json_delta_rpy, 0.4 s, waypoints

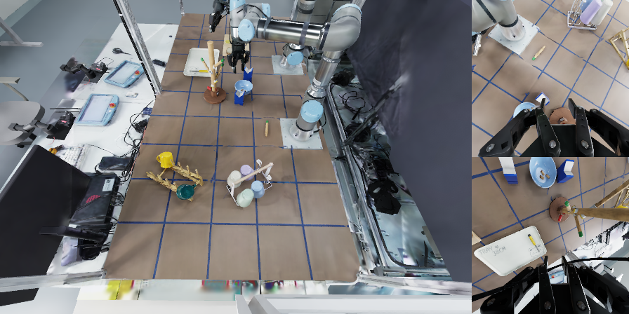R 604 -189 355, 36 24 -90, 32 88 36, 34. L 424 143 305, -7 26 -96, 84 54 9, 54. Camera 447 1137 1015, -2 -49 -87, -100 -1 3

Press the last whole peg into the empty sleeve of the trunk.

{"right": {"grip": 0.39}, "left": {"position": {"x": -99.0, "y": 30.7, "z": -167.4}, "rotation": {"roll": 14.0, "pitch": 9.4, "yaw": -18.0}}}
